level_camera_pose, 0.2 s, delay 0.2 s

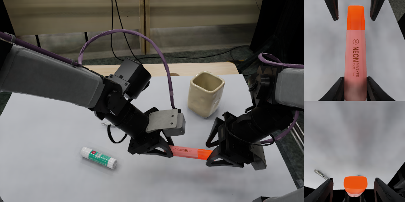R 136 494 329, -52 85 8, -14 1 -99, 46. L 38 496 342, 69 71 -11, -14 -1 -99, 23. Camera 578, 0 70 71, 100 0 0
R534623332448585508486501401046 L510624335569571489486499401023

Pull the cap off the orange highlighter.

R534624332449586507486500401000 L509624335569572489486498401000
